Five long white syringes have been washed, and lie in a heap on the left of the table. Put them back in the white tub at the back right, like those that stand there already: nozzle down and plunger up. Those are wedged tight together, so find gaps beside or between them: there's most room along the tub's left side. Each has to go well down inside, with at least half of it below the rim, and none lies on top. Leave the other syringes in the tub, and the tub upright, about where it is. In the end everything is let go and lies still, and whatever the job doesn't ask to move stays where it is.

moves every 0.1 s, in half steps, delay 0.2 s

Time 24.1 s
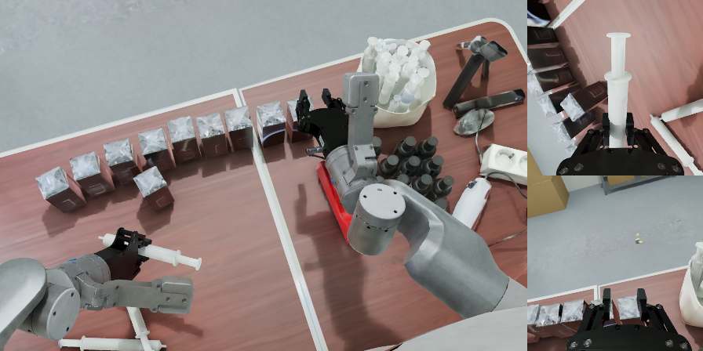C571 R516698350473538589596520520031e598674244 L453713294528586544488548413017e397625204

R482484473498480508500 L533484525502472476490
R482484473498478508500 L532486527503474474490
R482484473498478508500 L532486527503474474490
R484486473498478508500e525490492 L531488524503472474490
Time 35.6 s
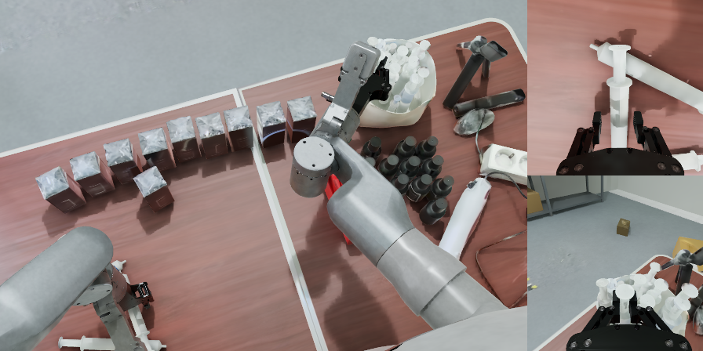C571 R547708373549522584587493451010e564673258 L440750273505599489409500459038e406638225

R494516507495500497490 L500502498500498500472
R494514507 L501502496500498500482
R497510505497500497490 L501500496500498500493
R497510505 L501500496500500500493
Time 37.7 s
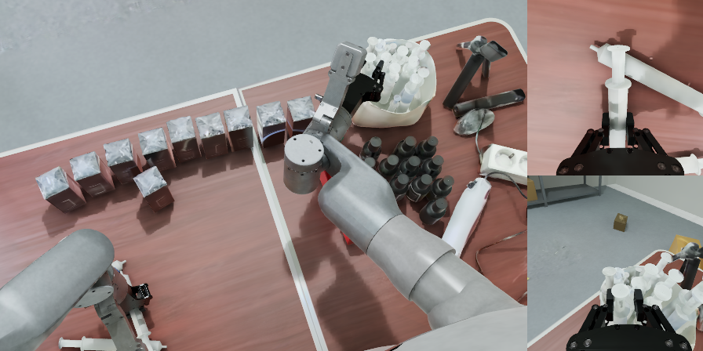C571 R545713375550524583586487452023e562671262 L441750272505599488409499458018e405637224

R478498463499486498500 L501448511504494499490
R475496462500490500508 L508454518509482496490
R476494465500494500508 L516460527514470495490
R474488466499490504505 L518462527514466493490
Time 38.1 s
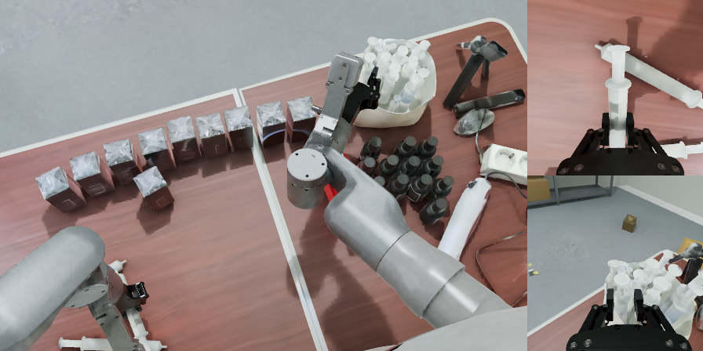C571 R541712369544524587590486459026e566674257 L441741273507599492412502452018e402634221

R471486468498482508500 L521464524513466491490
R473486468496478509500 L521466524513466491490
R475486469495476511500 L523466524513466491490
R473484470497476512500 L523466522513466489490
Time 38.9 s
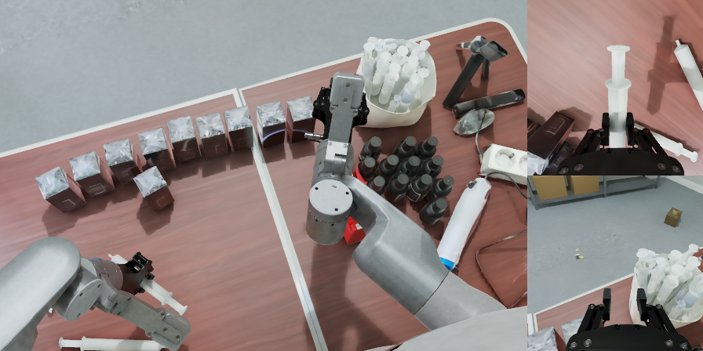C571 R530705359513532594599498486030e581677245 L449726283518597516450523417018e399630212

R474484471495476511500 L523468524508466484490
R474484471497476512500 L522468526510468484490
R474484471497476512500 L522468526509468482490
R477484469496476509500 L522470526507468479490
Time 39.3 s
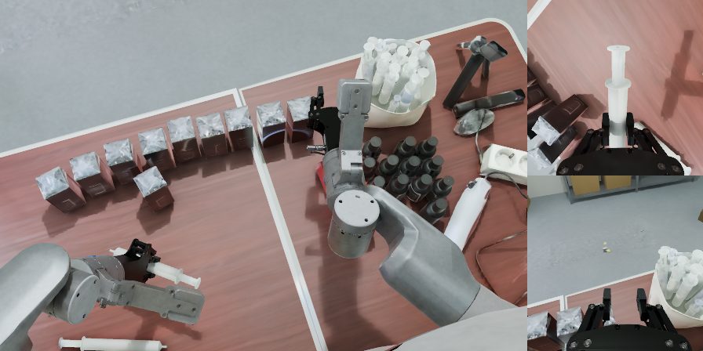C571 R523701353493535594600507505030e590676241 L454720289524593528475534409018e398630208

R476482471496476509500 L524470529509468480490
R476482471495476511500 L524472527507470479490e506516485
R478482472495476511500 L526474527505470479490e505520487
R478482472498476510500 L528476528506470477490
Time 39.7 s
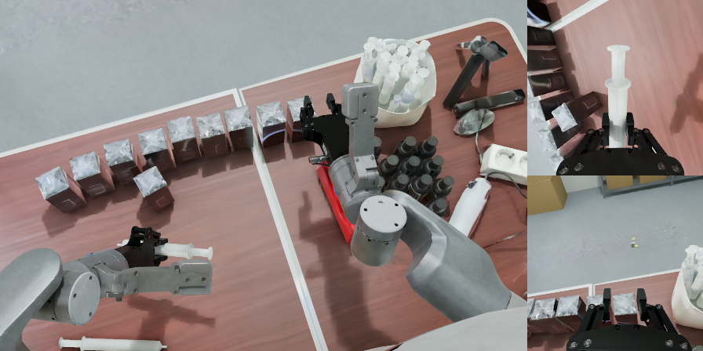C571 R518698348476536590597514520030e597675240 L458714294529588538500540408018e398630206

R478482474498476510500 L532476529506472475490
R476484471495476511500 L529478530506472475490
R476482473495476511500 L531478531505472474490
R476482473498476510500 L531480531505474472490
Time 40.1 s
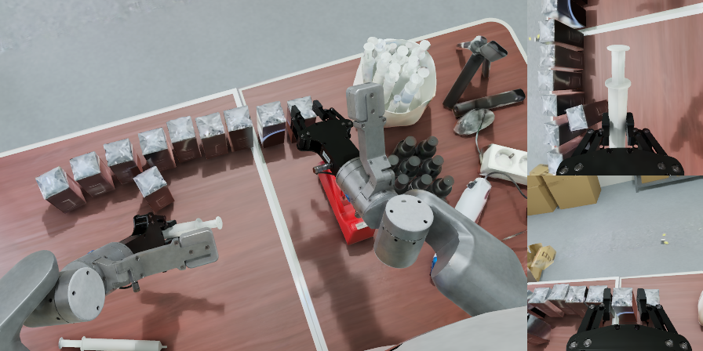C571 R512694342457536583590523537030e604672240 L463709300533581549527542413018e400634204

R478482474498476510500 L531480531505474472490
R478484472496476509500 L531484531503474472490
R478482474498478510500 L531484533504476470490
R476482473497478512500e514492503 L530486535504476470490
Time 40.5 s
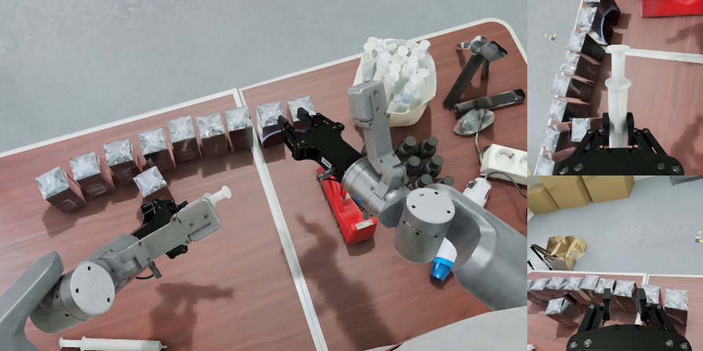C571 R506690336438534570578532554030e610669241 L470704307538571560555535424018e402640203

R475480475497476512500 L530488535502476468490
R477482476496476509500 L533486533502478468490
R479482478498478510500 L529488532504480470490
R486488488499488506500 L520492520503488480490
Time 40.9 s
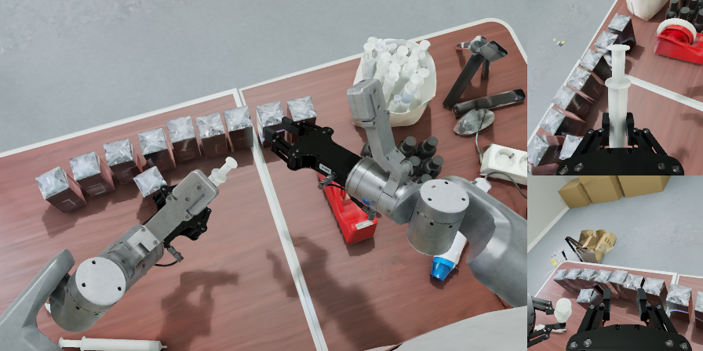C571 R500686330423530557564540565030e613667243 L476702314542561568573522436018e406646204

R490492491499490504500 L514496516500490484490
R487490486499486506500 L515490522501488482490
R488494489499488506500 L517490521501490482490
R490496491499492504500 L513492516502492484490e519524497
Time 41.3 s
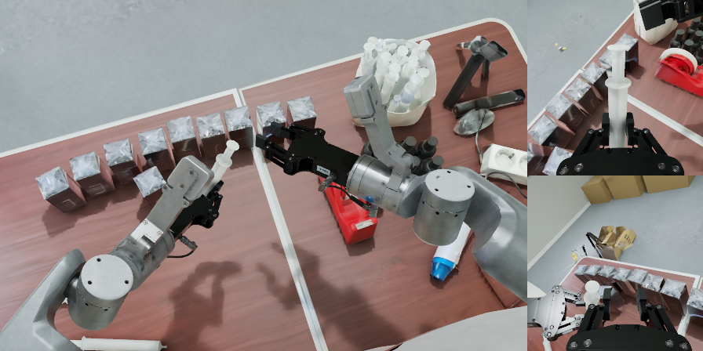C571 R497683327416526548555544571030e615666245 L480700318544554572581511443018e409651203

R492496492500494502500 L509494515503494488490e517522496
R493496494500494502500 L510498511500496492490
R495498495 L510496511500496492490
R495500495498496500500 L507494512500496492490
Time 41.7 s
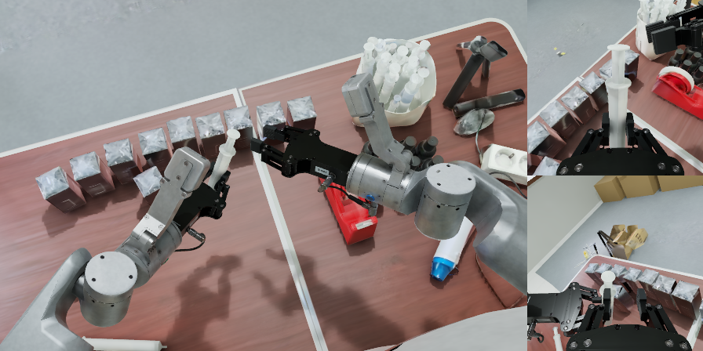C571 R496682325414524544550546573030e615666247 L482699320545550574584505446018e412654203

R494500492 L507494512502496492490
R495498495500498502500e495504495 L505494512501496494490
R497500495 L503498505
L501498504
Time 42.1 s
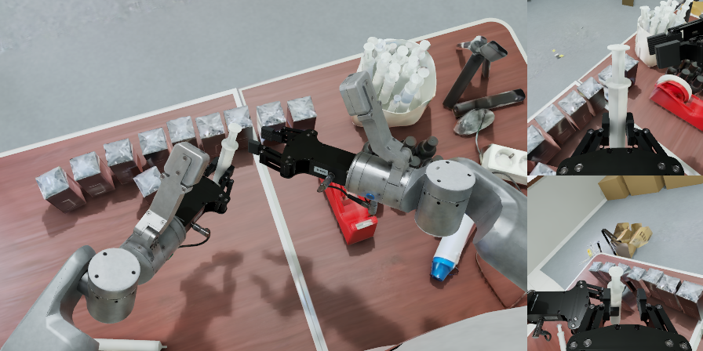C571 R494681324412524542548547574030e615666247 L484698322546547575585500448018e414656204

hold
L499498504
L499498504
hold
hold
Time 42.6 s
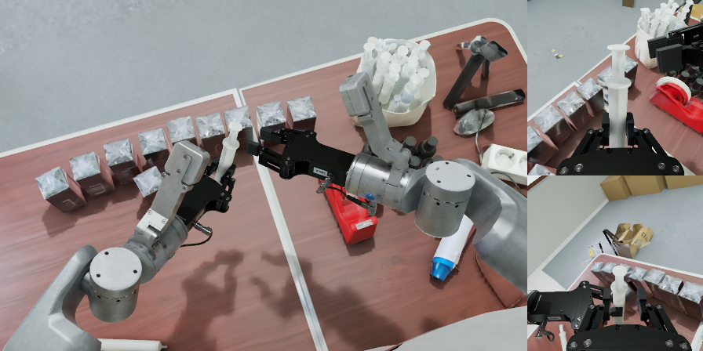C571 R494681324412524542548547574030e614666247 L484698322546547575586500448018e414656204

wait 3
R491502504
R479504509
R461502515
R449504520
R457502516
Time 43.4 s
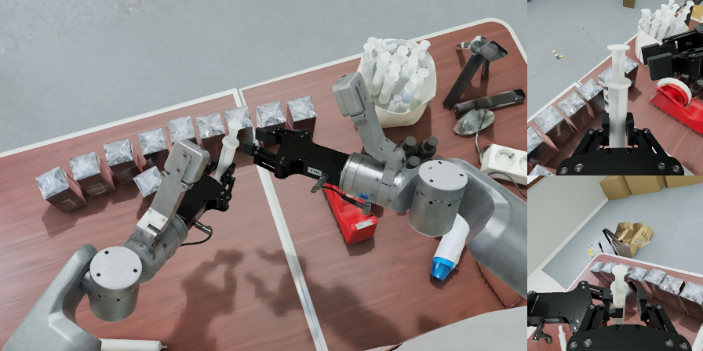C571 R491683326412524542548547574030e611668248 L484698322545547576586500448018e414657204

R468500512
R483498508500500500474
R493496502500500500474
R500496502500500500485
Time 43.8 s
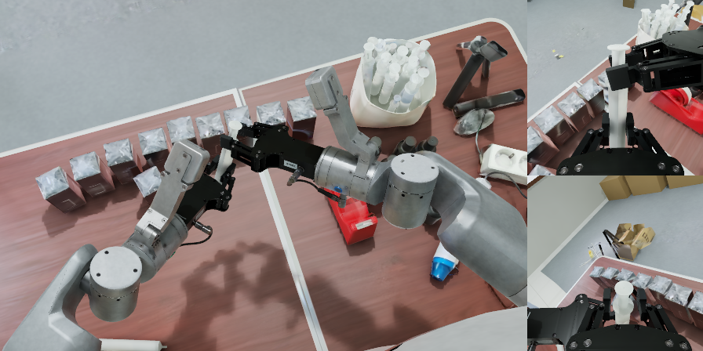C571 R484684328412524541548547574020e605670251 L484698322545547576586500448018e414657204

hold
hold
hold
L500500500500500500514
L500500500500500500510
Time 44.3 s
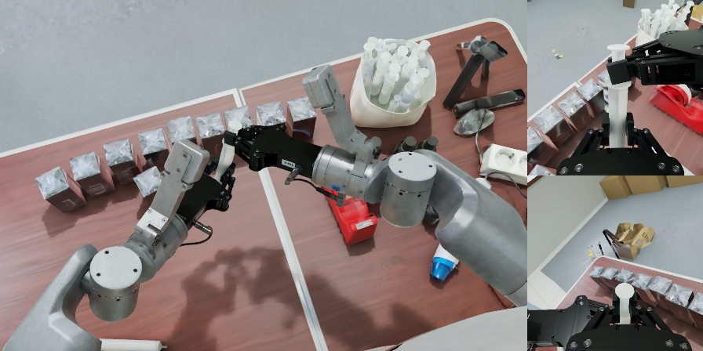C571 R484684328412524541548547574010e605670252 L484698322545547576586500448018e414657204

L500500498500500500507
hold
hold
hold
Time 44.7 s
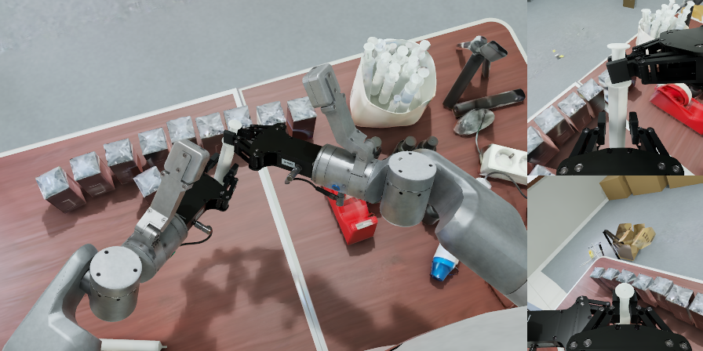C571 R484683328412524541548547574010e605670252 L484698322545547576586500449027e414656204

R505500503 L491494485500500500511
R511500507502502499490 L484488473500500500511
R521502516503508495490 L474496464496498499508
R528502520504512493490 L471506460493496496500
R534504521504512493490 L469518459482490491500
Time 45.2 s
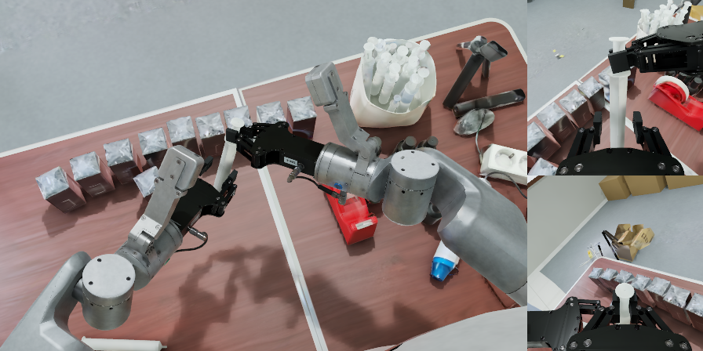C571 R486683330414525544550546573010e606670252 L481696318546547575586499449037e412654200

R535506523504512493490 L471526460472484487500
R537506524504512491490 L473528462470480486500
R537502524504512491490e504502483 L475528462469480486500
R537504524504512491490e503502482 L475528462469480486500
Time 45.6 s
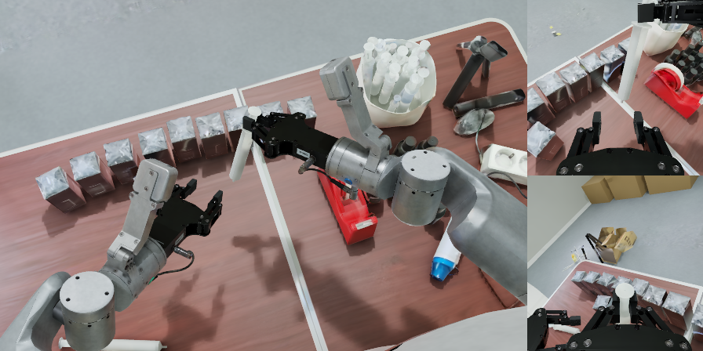C571 R493683335419528552559540570010e607669250 L475701310542556571590483460038e410651195

R535504523504512493490 L472526466470480488500
R536504522504512493490 L474528464472478489500
R537504524504512491490 L474526464472476489500e512508476
R535504523504512491490 L475528461472476489500e515510475
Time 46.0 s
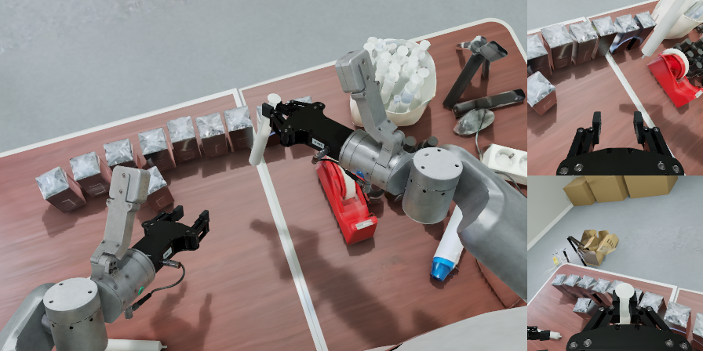C571 R500683340426530560567534566010e609669248 L469706303537567564592467481038e410650191

R537504524504514493490 L478526465474474487500
R538504522504512493490 L476528463472474489500
R538504522504512491490 L476526463471474491500
R537504524504512491490e497504489 L476524465475474492500
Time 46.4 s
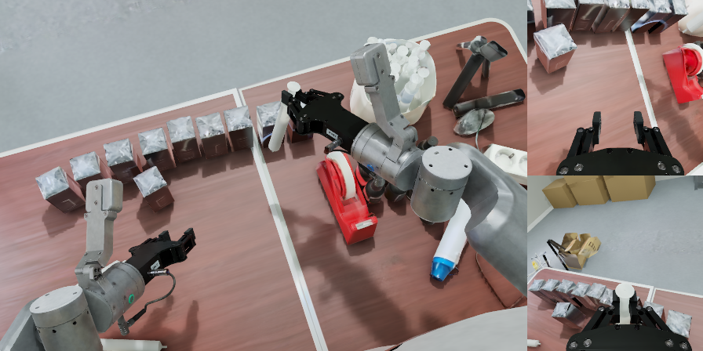C571 R507684345432532566574529561010e610669247 L464711296533576557591459503038e412651187

R535504523504512491490e495504488 L478526465475472492500
R535504523504514493490 L476526465475470492500
R536504522504512493490 L477526467477470494500
R534502521504512493490 L474528464476470496500
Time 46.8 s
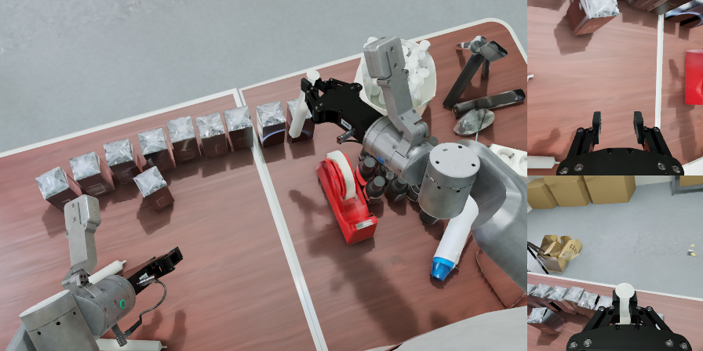C571 R515684351442534574582521554010e610669246 L458717288526585546584456533038e414653184

R537502524504512491490 L476526465477470494500
R537502524504512493490 L474528464476468496500
R537504526504514491490 L474528464478468496500
R537506526504514491490 L478526465478468496500
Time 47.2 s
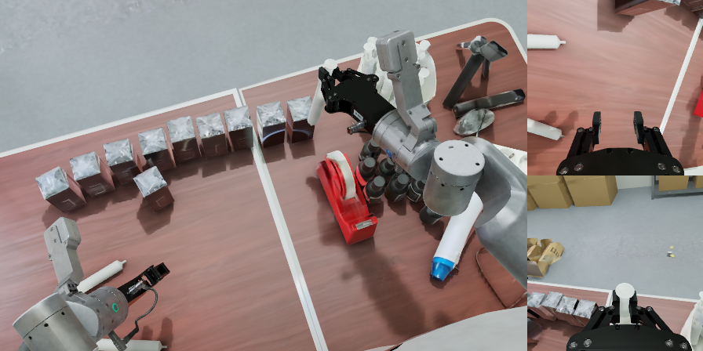C571 R522683355450534580587516547010e610669246 L453723281519592535572462559038e415654182

R535502523504512493490 L474528464478466498500
R537502526506512493490 L475526467479466501500
R539502526506512491490 L476528465479466501500
R539502526504512491490e488506497 L480528466481466501500e496498501
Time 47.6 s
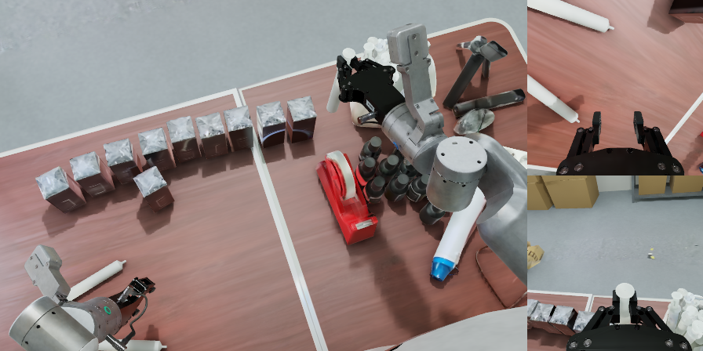C571 R529684360460534585591509540010e610669246 L447728273512596524554473580038e417655181

R539500526504514491490e486508497 L478530465481466501500e491492504
R535502523504514493490 L472530466482466506500
R533504523504512493490 L475528469484468506500
R521502516503508497490 L491518479489482501500
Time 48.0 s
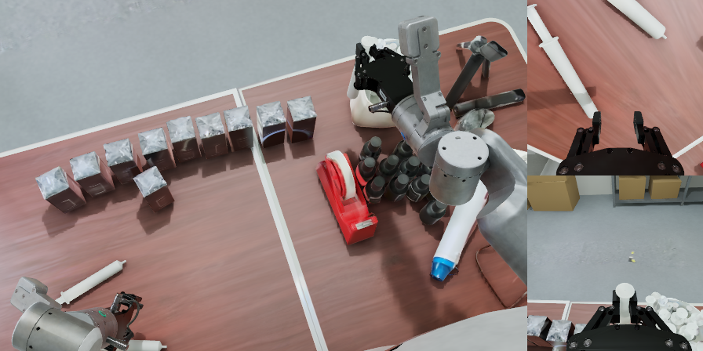C571 R537684365470533590595502531010e608670246 L441734266505599513532486594038e418656182

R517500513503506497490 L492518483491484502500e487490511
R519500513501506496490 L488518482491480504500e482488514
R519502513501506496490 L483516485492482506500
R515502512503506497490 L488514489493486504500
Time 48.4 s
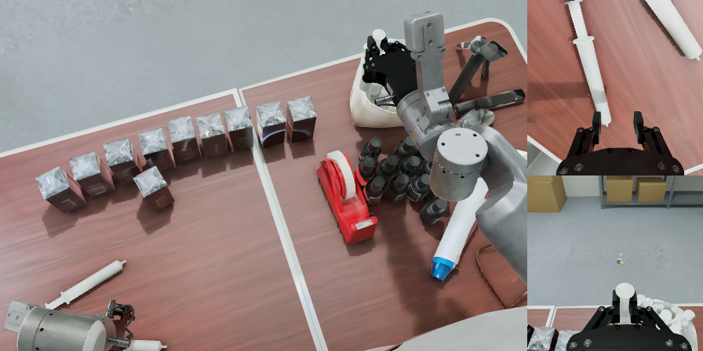C571 R541684368475532591596498526010e608670247 L439738262502600506518494598038e418656183

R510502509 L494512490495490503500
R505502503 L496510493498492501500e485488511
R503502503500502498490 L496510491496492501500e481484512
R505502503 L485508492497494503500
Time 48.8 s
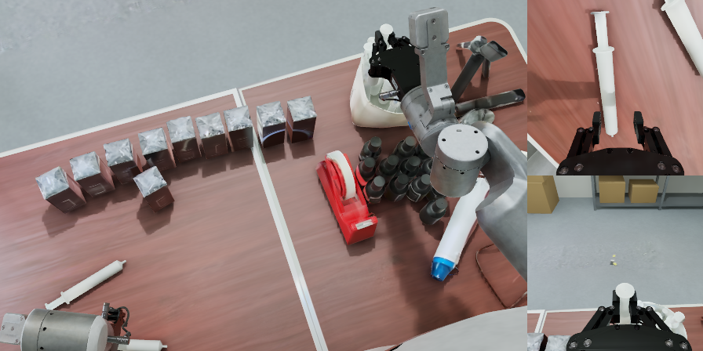C571 R543684370478531592597497524010e607670247 L438740260500600503509497600038e417656184

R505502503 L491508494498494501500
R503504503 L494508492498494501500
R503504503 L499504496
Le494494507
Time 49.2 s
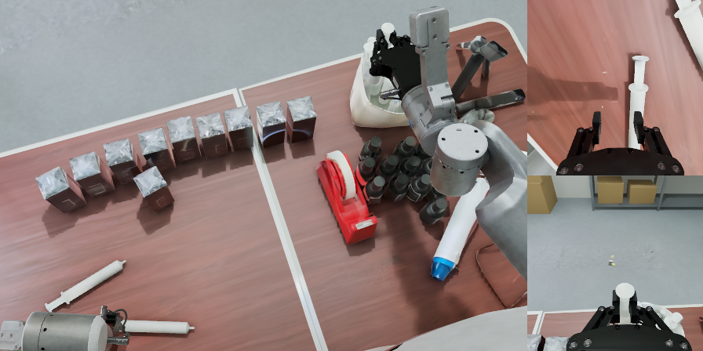C571 R544684370479531593597496523010e607670247 L436742258498600501505499600038e415654185

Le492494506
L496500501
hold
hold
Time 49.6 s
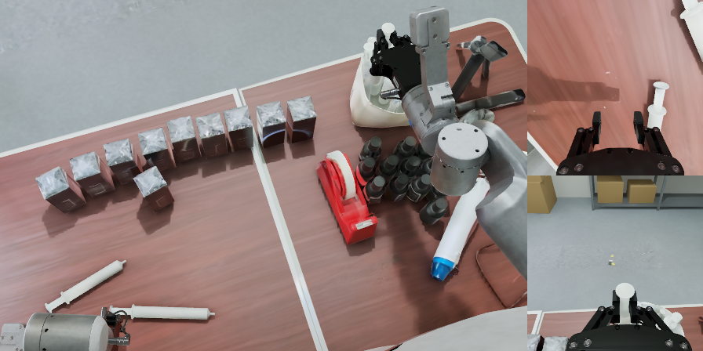C571 R544684371479531593597496523010e607670247 L436742258498600500504500600038e414654185

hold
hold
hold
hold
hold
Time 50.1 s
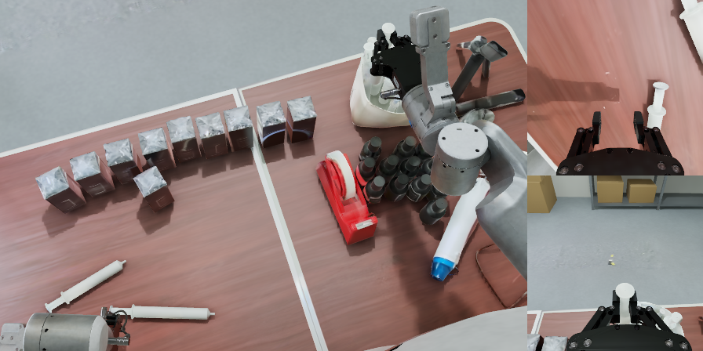C571 R544684371479531593597496523010e607670247 L436742258498600501504500600038e415655186

R502512500 L510500511
R502524500 L518500519
R503546497 L535498534
R501560494 L543498542500500498500
R500570492 L550498548e509520554
R500568492 L548498547501500496500e506514557
